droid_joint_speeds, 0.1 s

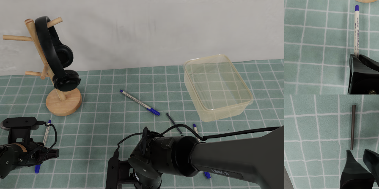R joints 60 122 -74 3 41 -31, 194 46 35, -1 4 -100, 100 -4 -1, 24. L joints 9 104 -27 19 -11 -10, 302 338 30, 46 2 -89, 1 -100 -2, 8. Camera 35 38 641, 60 2 -80, -1 -100 -4

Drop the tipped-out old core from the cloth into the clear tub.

[0.00, 0.07, 0.02, 0.01, -0.09, -0.02, 0.76, -0.03, 0.07, -0.03, -0.14, -0.04, 0.13, 1.00]
